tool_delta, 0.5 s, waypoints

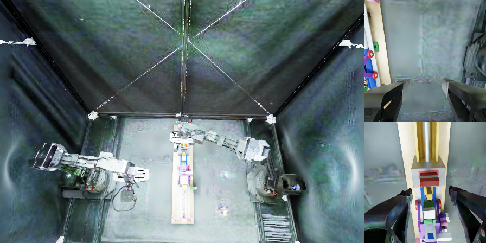R 32 1054 386, 0 100 0, 100 0 -1, 51. L -194 980 195, 2 100 0, -100 2 -1, 50. Camera 1216, 2 89 45, 100 -2 0

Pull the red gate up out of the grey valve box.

R499502521500500500501 L500500500500500500501
